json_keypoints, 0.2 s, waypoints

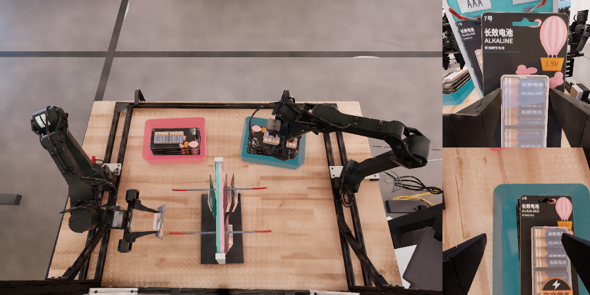R 130 -168 146, 12 46 -88, 98 -19 3, 79. L -175 206 213, -2 -99 -12, -99 4 -15, 50. Camera -312 -7 1026, 42 2 -91, 1 -100 -1
{"right": {"points": [116.1, -223.8, 252.0, 81.4, -159.2, 144.9, 178.8, -177.7, 148.1]}, "left": {"points": [-172.5, 324.8, 227.6, -210.0, 207.1, 207.8, -140.8, 204.2, 218.3]}}

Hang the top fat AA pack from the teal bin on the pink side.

{"right": {"points": [127.4, -221.6, 251.8, 91.0, -163.2, 141.5, 188.9, -182.5, 144.2]}, "left": {"points": [-185.5, 325.7, 227.0, -202.3, 206.5, 216.0, -173.5, 205.7, 219.3]}}
